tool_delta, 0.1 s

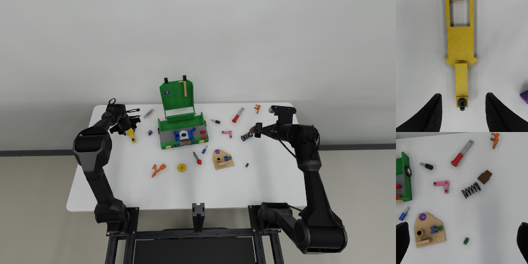R 277 683 406, -10 82 56, 99 12 0, 98. L -348 915 534, -6 99 12, 89 0 45, 37. Camera 991, 1 87 50, 100 -1 0

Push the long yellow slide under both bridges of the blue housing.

R500500500500500500502 L500500506500501499499
